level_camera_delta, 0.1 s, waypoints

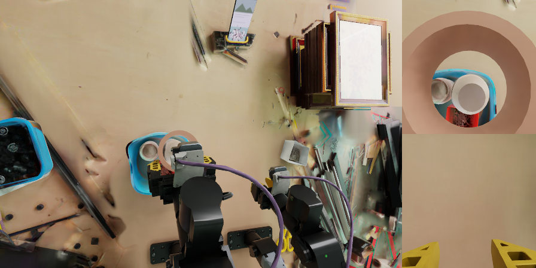R 344 569 -162, -3 92 40, 100 -1 10, 38. L 51 433 -65, -7 82 57, 100 2 9, 87. Camera 723, 23 97 0, 97 -23 0

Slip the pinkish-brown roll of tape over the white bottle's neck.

R500500500500500500499 L502490499507501499460
